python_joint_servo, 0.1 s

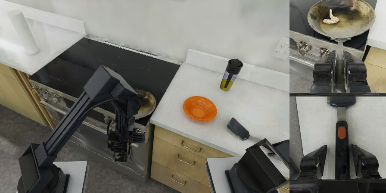R joints -74 56 11 45 65 -159, 198 -565 10, 48 57 -67, 75 -66 -2, 49. L joints -61 51 45 -50 -70 -3, 306 64 63, 89 -11 -43, -12 -99 0, 15. Camera -199 24 795, 68 -3 -73, -3 -100 1
right.servo_j([-1.287, 0.970, 0.184, 0.785, 1.131, -2.780])
right.gripper.move(0.049)
left.servo_j([-1.058, 0.888, 0.794, -0.879, -1.224, -0.057])
left.gripper.move(0.015)

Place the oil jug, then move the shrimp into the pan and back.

right.servo_j([-1.284, 0.968, 0.176, 0.787, 1.130, -2.781])
right.gripper.move(0.050)
left.gripper.move(0.000)
